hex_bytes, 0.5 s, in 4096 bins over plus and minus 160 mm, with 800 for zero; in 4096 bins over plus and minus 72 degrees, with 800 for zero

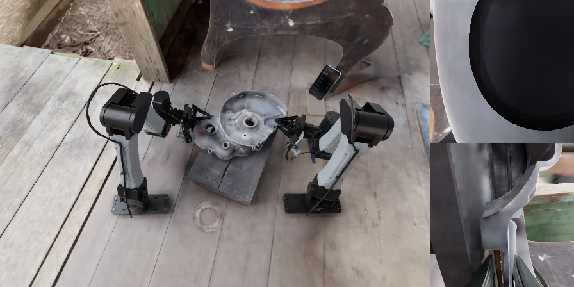R 242 740 488, -93 2 35, -1 -100 5, 17. L -32 740 500, 99 3 -10, -3 100 -2, 47. Camera 850, 0 88 47, 100 0 0

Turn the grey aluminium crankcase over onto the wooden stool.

80081F7B87FE7CF7D6B557E27E37B07FD7CF82653B
